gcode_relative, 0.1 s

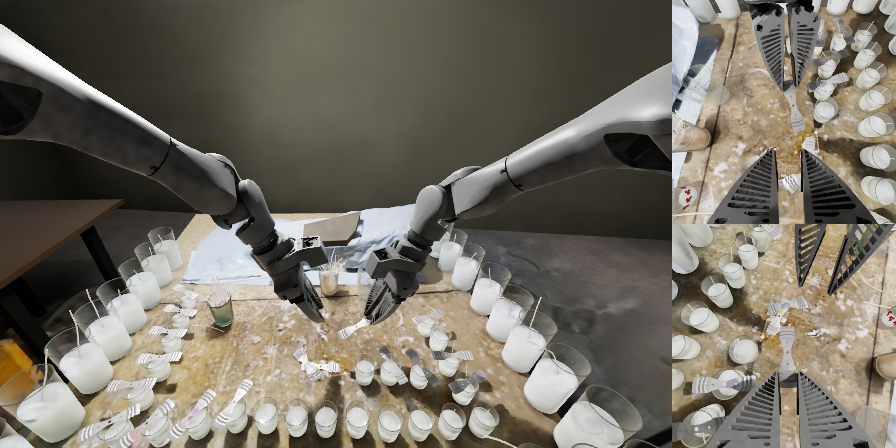R 531 -76 127, -3 35 -94, 92 37 11, 22. L 517 60 158, 8 -40 -91, -99 -10 -5, 32. Base. Camera 47 25 678, 87 -1 -50, -1 -100 1

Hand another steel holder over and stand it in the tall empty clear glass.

T1 G91 G1 X14.2 Y-14.1 Z8.2 A-5.2 B-3.7 C5.0 S20.9
T2 G91 G1 X0.0 Y0.0 Z0.0 A0.0 B0.0 C0.0 S32.7
